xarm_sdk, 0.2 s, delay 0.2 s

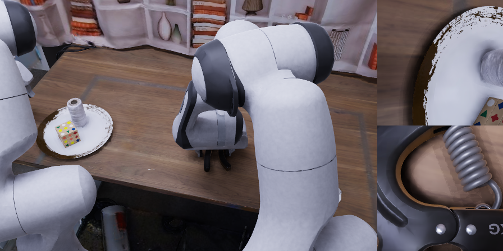R 459 -37 19, 0 0 -100, 26 -97 0, 77. L 459 613 131, -1 -50 -87, 0 -87 50, 78. Camera -262 -118 897, 68 16 -72, 22 -97 0
right.set_servo_cartesian([459.1, -37.4, 18.6, -180.0, 0.1, 14.9])
right.set_gripper_position(842)
left.set_servo_cartesian([459.3, 613.2, 131.2, 149.9, 0.5, 0.0])
left.set_gripper_position(850)

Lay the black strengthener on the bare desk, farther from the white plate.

right.set_servo_cartesian([459.6, -37.8, 42.1, -180.2, 0.1, 14.9])
right.set_gripper_position(850)
